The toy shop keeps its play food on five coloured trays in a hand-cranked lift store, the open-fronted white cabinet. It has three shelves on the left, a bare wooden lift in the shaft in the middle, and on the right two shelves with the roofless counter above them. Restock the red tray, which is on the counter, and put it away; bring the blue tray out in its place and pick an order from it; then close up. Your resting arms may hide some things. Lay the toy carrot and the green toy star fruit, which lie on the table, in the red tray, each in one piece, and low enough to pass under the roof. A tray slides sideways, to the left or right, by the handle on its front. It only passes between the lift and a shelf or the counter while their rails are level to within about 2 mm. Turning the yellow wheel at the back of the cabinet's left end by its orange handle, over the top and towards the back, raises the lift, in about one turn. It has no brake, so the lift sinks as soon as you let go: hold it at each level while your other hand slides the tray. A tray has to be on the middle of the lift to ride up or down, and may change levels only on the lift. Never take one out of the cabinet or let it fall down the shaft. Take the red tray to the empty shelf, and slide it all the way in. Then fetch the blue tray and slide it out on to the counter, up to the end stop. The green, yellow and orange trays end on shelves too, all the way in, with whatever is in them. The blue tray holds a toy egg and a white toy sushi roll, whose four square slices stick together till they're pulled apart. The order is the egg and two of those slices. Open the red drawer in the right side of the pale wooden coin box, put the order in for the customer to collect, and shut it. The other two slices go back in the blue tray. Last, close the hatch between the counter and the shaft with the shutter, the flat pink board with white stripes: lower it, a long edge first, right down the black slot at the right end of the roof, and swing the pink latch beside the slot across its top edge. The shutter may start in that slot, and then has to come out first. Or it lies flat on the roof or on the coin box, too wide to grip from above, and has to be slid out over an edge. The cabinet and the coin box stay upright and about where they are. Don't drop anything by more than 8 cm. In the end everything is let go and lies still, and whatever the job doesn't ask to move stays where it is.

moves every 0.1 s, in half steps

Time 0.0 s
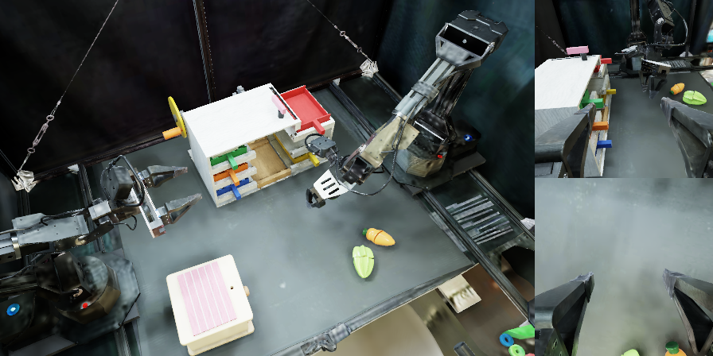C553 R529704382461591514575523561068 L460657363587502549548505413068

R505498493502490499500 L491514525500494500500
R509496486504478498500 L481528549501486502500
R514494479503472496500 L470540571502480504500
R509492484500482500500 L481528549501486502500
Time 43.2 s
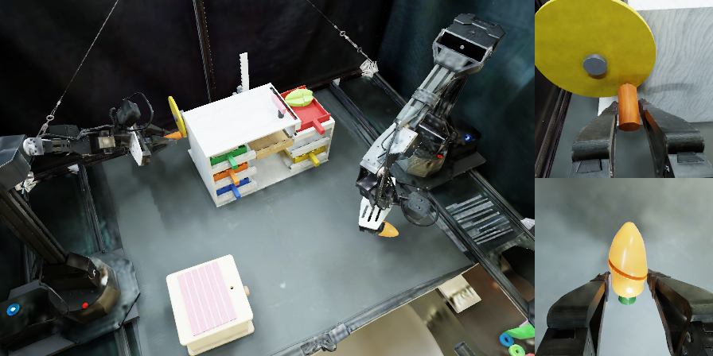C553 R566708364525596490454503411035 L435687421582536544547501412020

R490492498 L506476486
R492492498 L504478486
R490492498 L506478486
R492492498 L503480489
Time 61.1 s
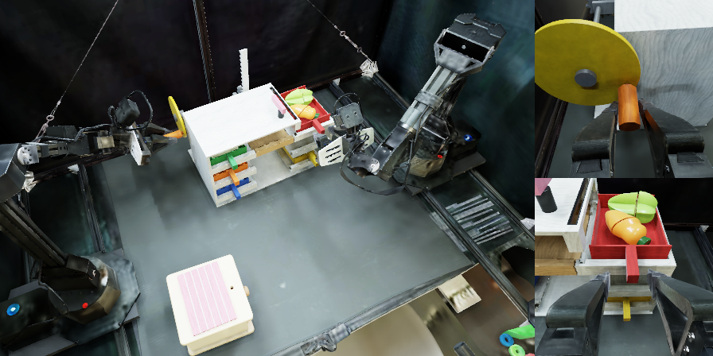C553 R531676418457533584589499546036 L437683419582535544547502412020

R471508518 L499504503
R469504501 L499506503
R462498488 L499506503
R455496483 L497506504
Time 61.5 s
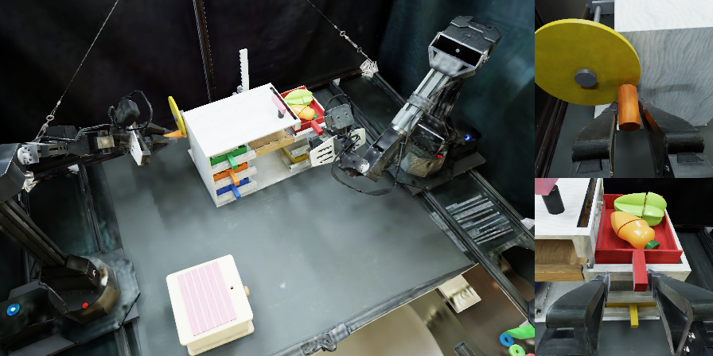C553 R526677418458533585589498545036 L437683419583535544547502412020

R445494477 L497504504
R435494471 L496506502
R428494466
R425492465
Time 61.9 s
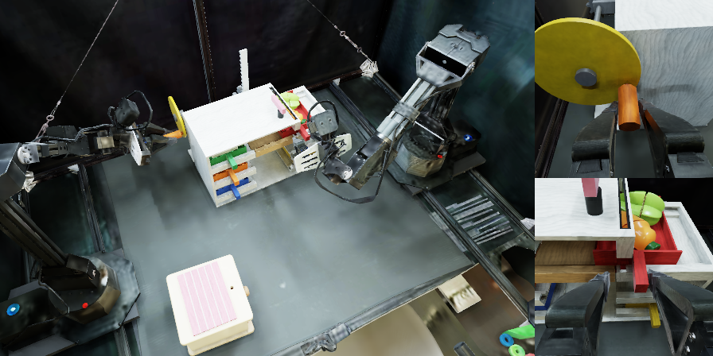C553 R517677413459533585590497544036 L437683419582535544547502412020

R447494476
R453492480
R450492479
R450492479
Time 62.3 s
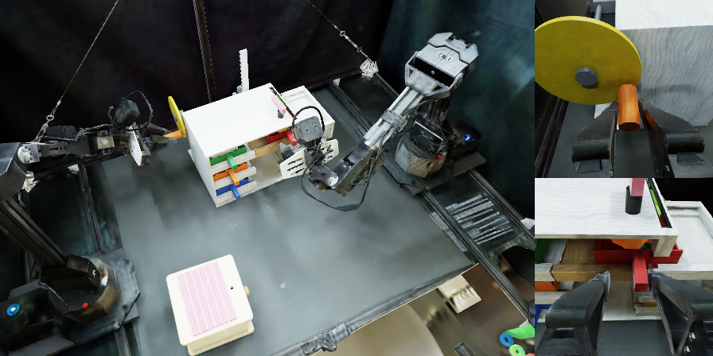C553 R509677409458533585589497545036 L437684419582535544547501412020

R466492487
R469490489
R470490491497500504500
R470490491
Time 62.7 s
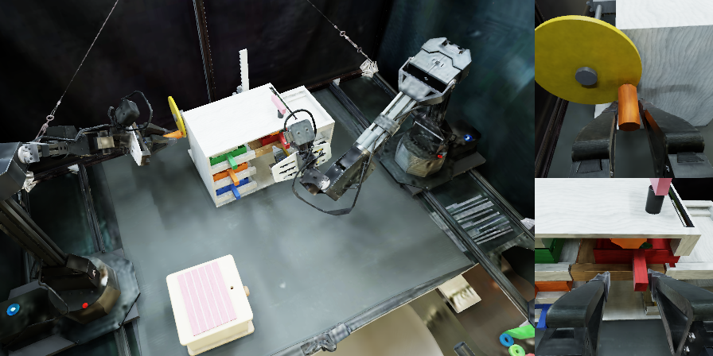C553 R505678407459533585589498545036 L437684419582535544547501412020

R473490492
R476490493
R477490494
R477488494
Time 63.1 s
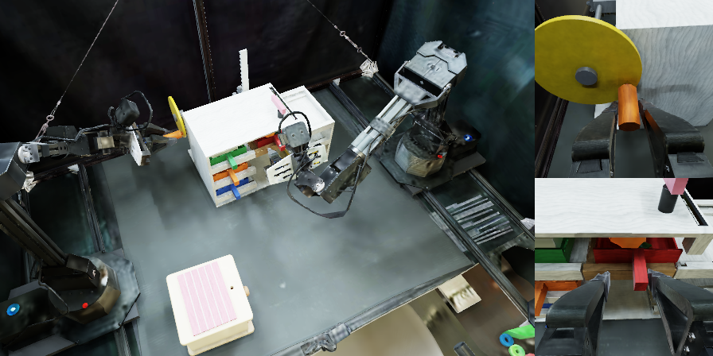C553 R502678405458533585589498545036 L437684419582535544547501412020

R478486496
R483488498
R487490500
R489488501
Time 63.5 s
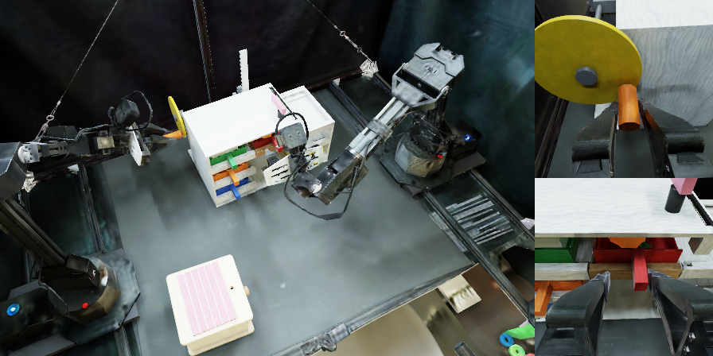C553 R501678405458533585589498545036 L437684419582535544547501412020

R489488501
R490488503
R490488503
R490488503
R492488502
R492490502
R490488503
R492490502
R490488503
R492490502
R490490503
R492490502
R489488501
R492490502
R492488502
R492490502
R490488503
R490490503
R490488503
R492488502
R490488503
R492490502
R493490504
R494492501
R495492503
R501496506 L498506505
